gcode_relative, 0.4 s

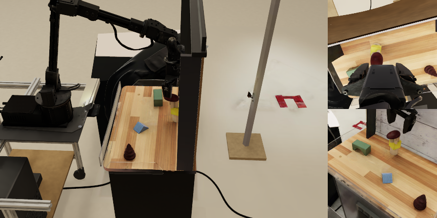R 341 23 134, 1 1 -100, -25 -97 -1, 56. Camera 354 -801 712, -3 78 -62, 100 4 0

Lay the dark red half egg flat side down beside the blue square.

G91 G1 X-1.5 Y10.2 Z-13.3 A-0.4 B0.4 C-2.1 S56.0
